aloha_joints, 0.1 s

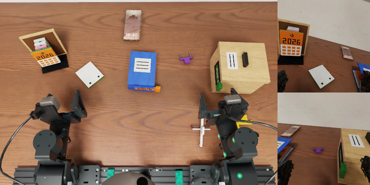R joints 3 2 1 -6 -4 -5, 249 -229 189, 99 11 -13, 12 -99 9, 93. L joints -1 0 1 -6 -1 -16, 238 255 195, 100 1 -10, 4 -96 26, 93. Camera 3 20 883, 34 0 -94, 0 -100 0
[-0.022, -0.008, 0.022, -0.110, -0.009, -0.278, 1.00, 0.057, 0.034, 0.022, -0.107, -0.065, -0.086, 1.00]

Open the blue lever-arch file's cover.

[-0.022, 0.048, 0.054, -0.092, 0.024, -0.293, 0.57, 0.019, 0.103, 0.054, -0.083, -0.105, -0.095, 0.57]
